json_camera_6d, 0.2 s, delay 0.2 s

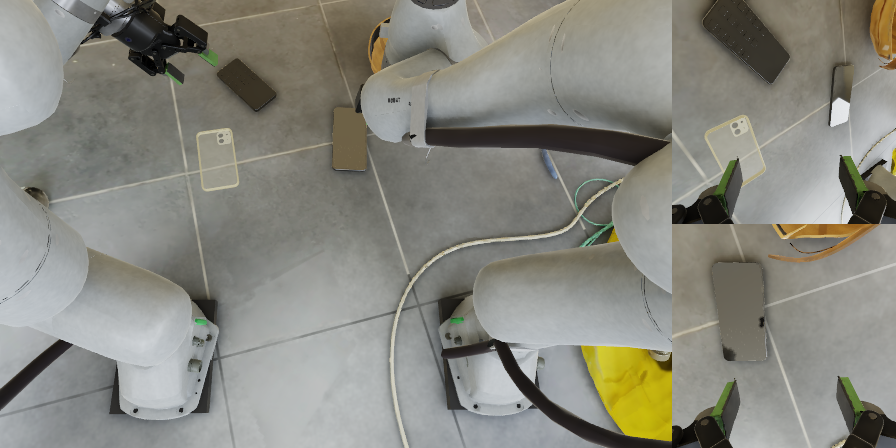R 110 -203 899, -3 24 97, 100 1 3, 88. L -261 -294 886, 54 29 79, 84 -20 -50, 88. Camera 920, 4 -35 -94
{"right": {"position": [0.110, -0.203, 0.899], "rotation": [0.006, -0.970, 0.245, 0.999, 0.014, 0.031], "gripper": 0.088}, "left": {"position": [-0.261, -0.294, 0.886], "rotation": [-0.014, -0.936, 0.351, 0.840, -0.201, -0.505], "gripper": 0.088}}

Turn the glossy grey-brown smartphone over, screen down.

{"right": {"position": [0.069, -0.202, 0.951], "rotation": [0.024, -0.949, 0.315, 0.999, 0.034, 0.027], "gripper": 0.088}, "left": {"position": [-0.261, -0.295, 0.886], "rotation": [-0.013, -0.936, 0.351, 0.840, -0.201, -0.504], "gripper": 0.088}}
